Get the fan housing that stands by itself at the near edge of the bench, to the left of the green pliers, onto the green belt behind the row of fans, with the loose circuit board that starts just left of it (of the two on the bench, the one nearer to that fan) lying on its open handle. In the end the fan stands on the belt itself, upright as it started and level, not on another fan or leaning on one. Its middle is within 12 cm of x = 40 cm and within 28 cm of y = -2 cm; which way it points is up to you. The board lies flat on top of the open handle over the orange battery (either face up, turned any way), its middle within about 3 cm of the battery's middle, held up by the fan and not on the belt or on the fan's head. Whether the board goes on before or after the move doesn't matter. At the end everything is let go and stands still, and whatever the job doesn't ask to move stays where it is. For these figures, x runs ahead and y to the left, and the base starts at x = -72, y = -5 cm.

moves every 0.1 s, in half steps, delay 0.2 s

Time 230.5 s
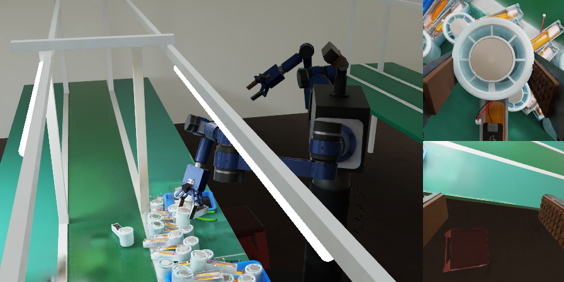C521 R545674844424564509482465592075 L471739666469589468428500570053 E500550

L399500428500526500490
L399500428500526500490
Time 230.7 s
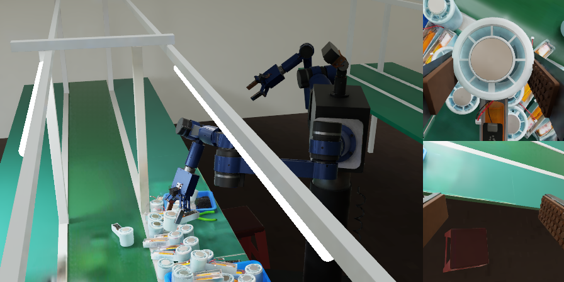C521 R545674844424564509482465592075 L461739659465590472438500578053 E500550

L400500426500526500490
L403500427500524502490
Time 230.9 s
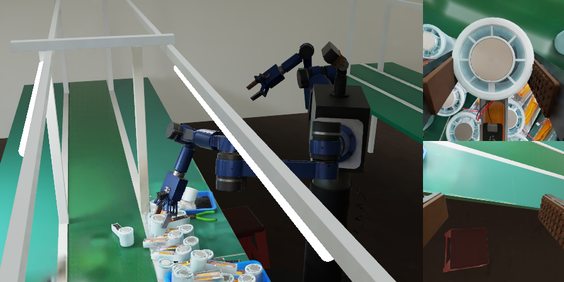C521 R545674844424564509482465592075 L450739652462590476447500585053 E500550

L400500426500520502490
L400502426500516500490
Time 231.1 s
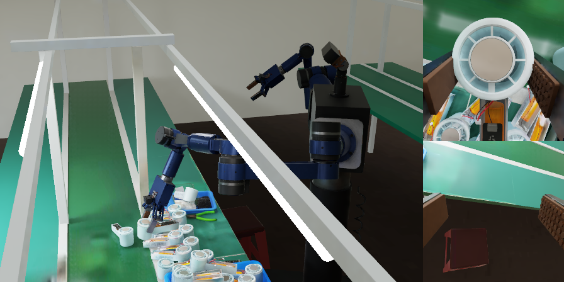C521 R545674844424564509482465592075 L439739645459589481456499590053 E500550

L409514432500508500490
L416524439
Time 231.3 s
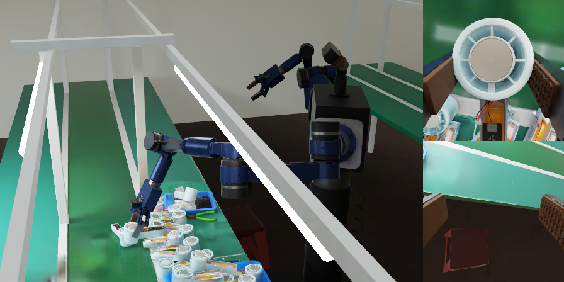C521 R545674844424564509482465592075 L428739637458589484462499593053 E500550

L439548456
L460564471
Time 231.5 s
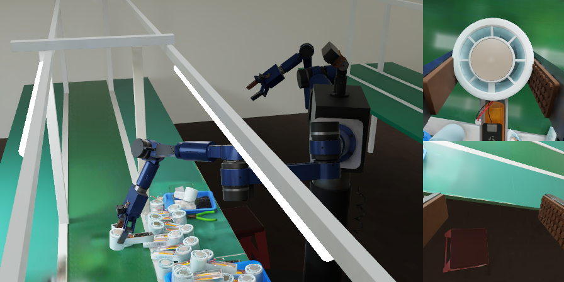C521 R545674844424564509482465592075 L418741629457589484463499593053 E500550

L479568483
L493562495
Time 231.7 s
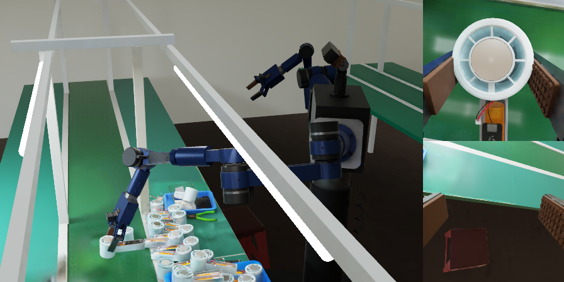C521 R545674844424564509482465592075 L413748626457589484462499593053 E500550

L497548496
L500538498
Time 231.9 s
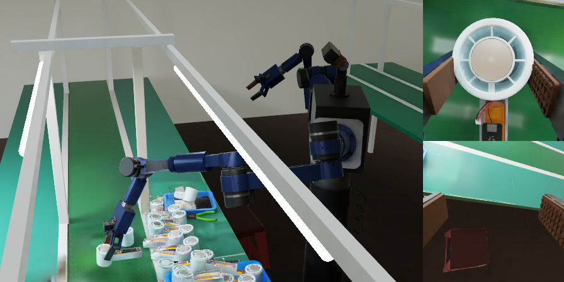C521 R545674844424564509482465592075 L412754625457589484462499592053 E500550

L500520498
L502506502
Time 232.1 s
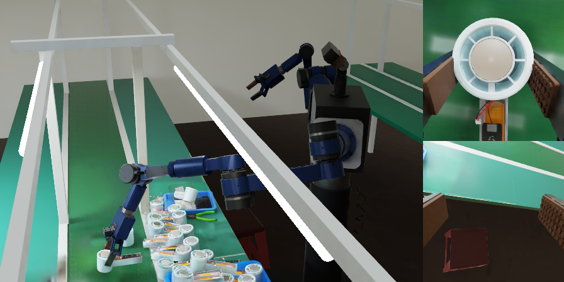C521 R545674844424564509482465592075 L412758625458589483462499592053 E500550

hold
hold
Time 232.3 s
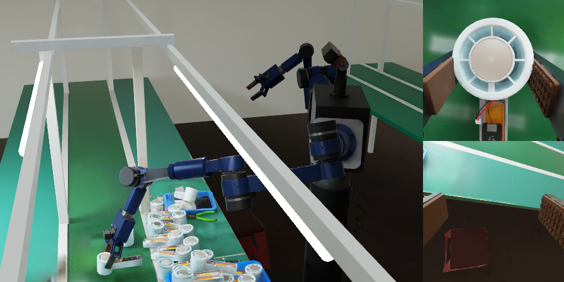C521 R545674844424564509482465592075 L412759624458589483462499592053 E500550

hold
L500512500
L500520500
L500522500
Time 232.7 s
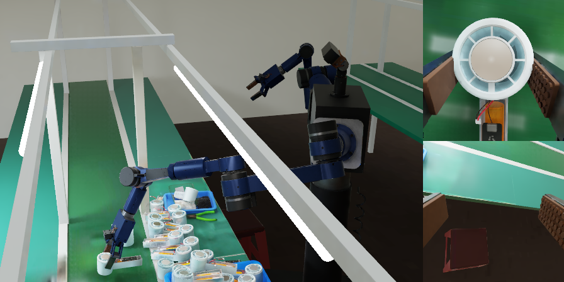C521 R544674844424564509482465592075 L412760625458589484462499592053 E500550

L500520500
L502518500
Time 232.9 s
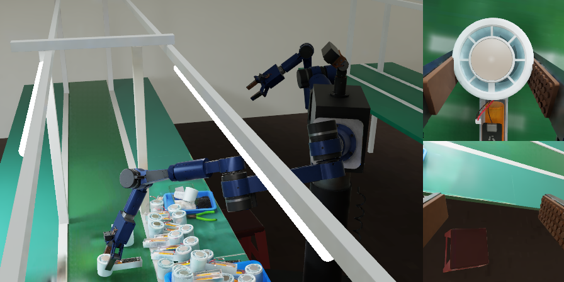C521 R544674844424564509482465592075 L412762625458589483462499592053 E500550

L502514500
L500506500
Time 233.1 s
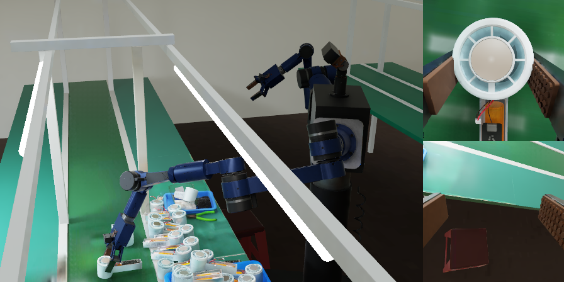C521 R544674844424564509482465592075 L412764625458589484462499592053 E500550

hold
hold
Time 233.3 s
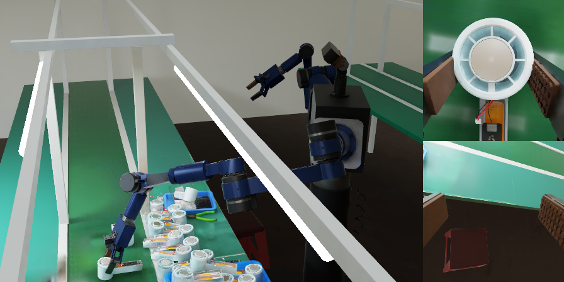C521 R544674844424564509482465592075 L412765625458589483462499592053 E500550

hold
L500502500500502500522
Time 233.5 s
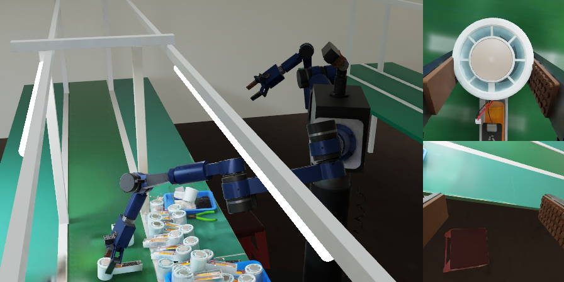C521 R544674844424564509482465592075 L412765625458589483462499592053 E500550

L500502500500502500522
L500500500500500500518
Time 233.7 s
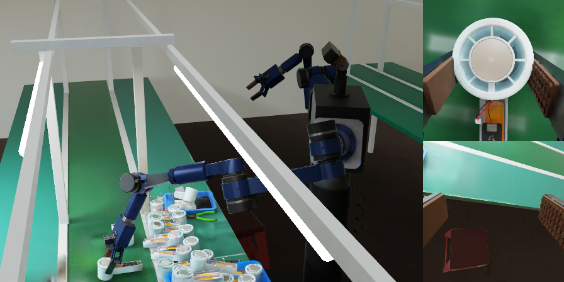C521 R544674844424564509482465592075 L412765625457589484462499593056 E500550

L500500500500500500506
hold
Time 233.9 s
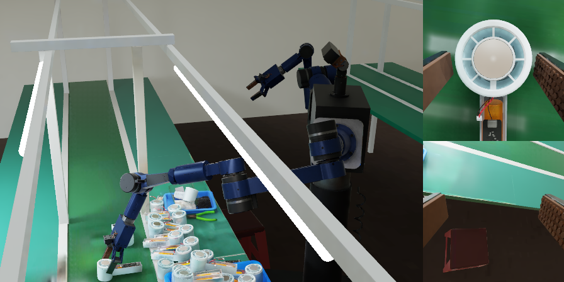C521 R544674844424564509482465592075 L412765625457589484463499593073 E500550

hold
hold
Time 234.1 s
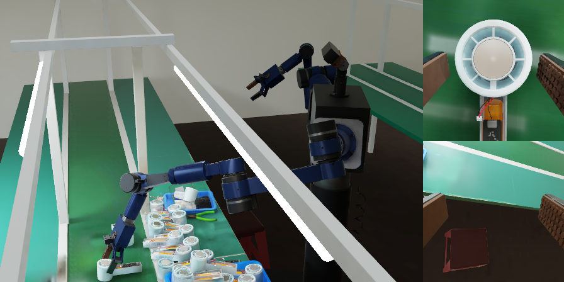C521 R544674844424564509482465592075 L412765625457589484463499593073 E500550

L508484503
L517468506
L519450507
L524442511
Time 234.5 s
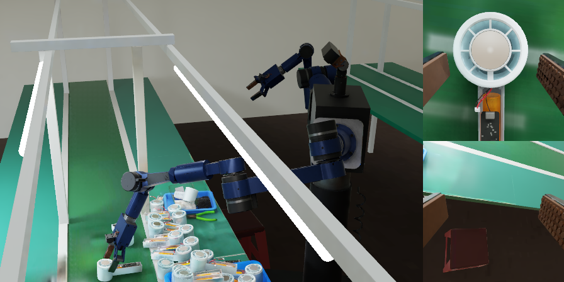C521 R544674844424564509482465592075 L413763626458589484463499593073 E500550

L526438510
L526440510
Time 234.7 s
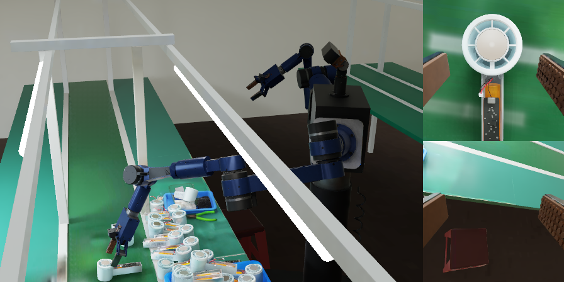C521 R545674844424564509482465592075 L416758627458589484463499593073 E500550

L520448509
L515456508
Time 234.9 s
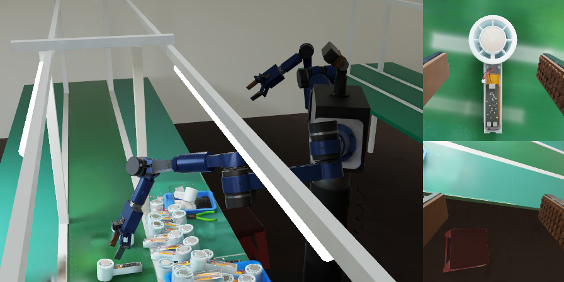C521 R545674844424564509482465592075 L419751628458589484463499593073 E500550

L509476505
L502494500
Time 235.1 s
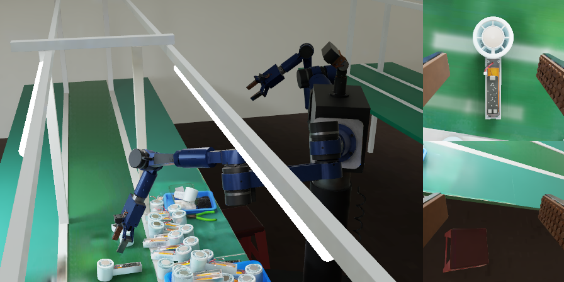C521 R545674844424564509482465592075 L422745629458589484463499593073 E500550

hold
hold
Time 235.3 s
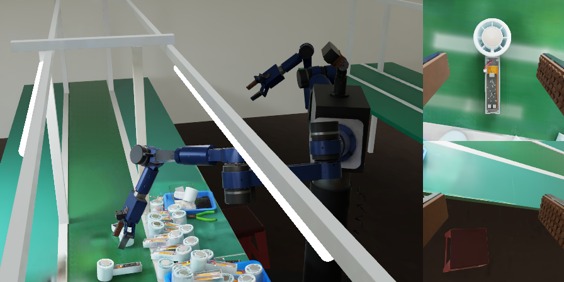C521 R545674844424564509482465592075 L422744630457589484463499593073 E500550

hold
hold
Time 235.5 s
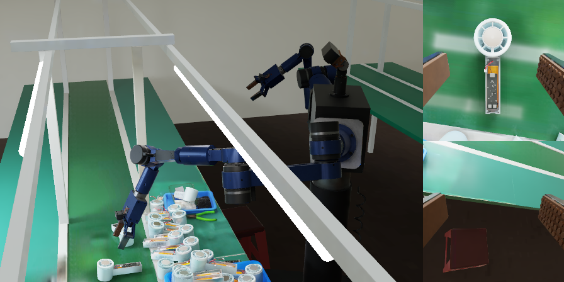C521 R545674844424564509482465592075 L422744630457589484463499593073 E500550

hold
hold
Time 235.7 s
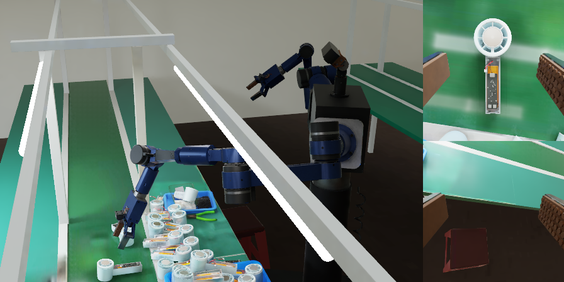C521 R545674844424564509482465592075 L422744630457589484463499593073 E500550

hold
hold
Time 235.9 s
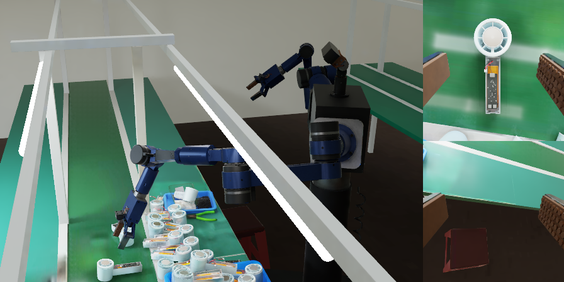C521 R545674844424564509482465592075 L422744630457589484463499593073 E500550

hold
hold
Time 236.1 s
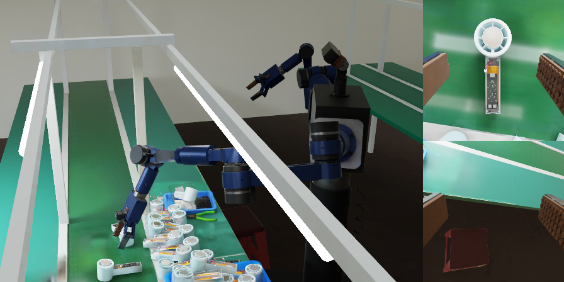C521 R545674844424564509482465592075 L422744630457589484463499593073 E500550

hold
hold
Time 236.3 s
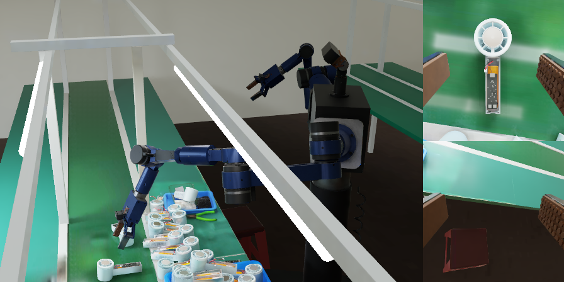C521 R545674844424564509482465592075 L422744630457589484463499593073 E500550

hold
hold
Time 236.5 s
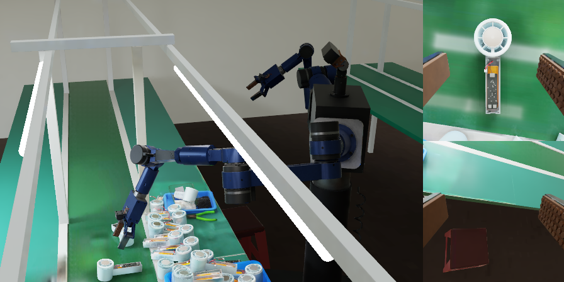C521 R545674844424564509482465592075 L422744630457589484463499593073 E500550

done
